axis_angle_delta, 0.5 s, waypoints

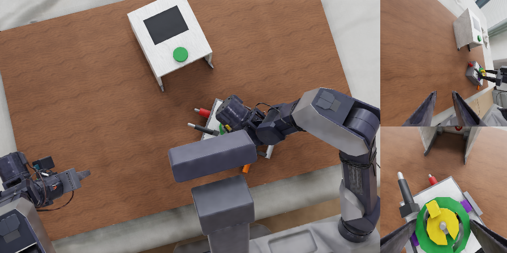R 279 -127 111, 24 12 -96, 42 -91 -1, 80. L 265 274 189, 18 -60 -78, -2 -80 60, 26. Camera 136 39 1342, 15 -4 -99, -28 -96 0

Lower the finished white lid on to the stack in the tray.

right position: 0.0 0.0 -0.6; rotation: -0.92 0.40 0.02 0.3; gripper: 4.0
left position: 0.0 0.0 0.0; rotation: -0.54 0.70 0.47 0.1; gripper: 2.6
